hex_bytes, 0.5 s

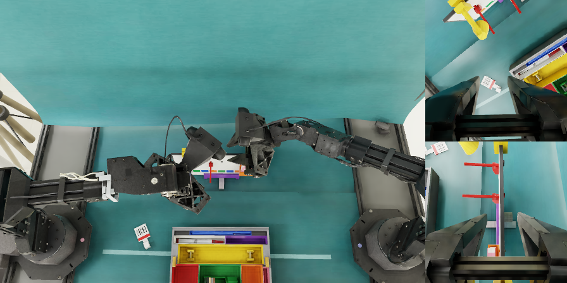R 32 819 351, -71 70 4, 2 -4 100, 35. L -94 758 243, -2 96 26, 78 18 -60, 33. Camera 1031, -2 91 42, 100 2 0

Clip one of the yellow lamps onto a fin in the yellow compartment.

80080080080080080067794073D8A588E9C83D8741
